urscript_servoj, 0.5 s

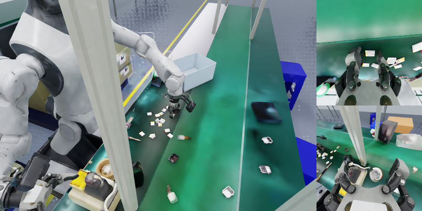R joints -95 -71 148 -119 -14 -47 73, 357 -440 290, 89 37 -27, 38 -92 -2, 121. L joints 33 -53 -24 -79 23 30 -76, 433 236 12, 1 0 -100, -9 -100 0, 43. Camera 639 -533 803, -27 69 -67, 93 37 0
servoj([-1.6644, -1.2305, 2.5787, -2.0724, -0.2495, -0.8143, 1.2697]) # right
rq_move(0) # right
servoj([0.5809, -0.9190, -0.4113, -1.3766, 0.3992, 0.5276, -1.3267]) # left
rq_move(163) # left

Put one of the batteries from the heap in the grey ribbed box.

servoj([0.5816, -0.9145, -0.4116, -1.3830, 0.3936, 0.5295, -1.3329]) # left
rq_move(255) # left
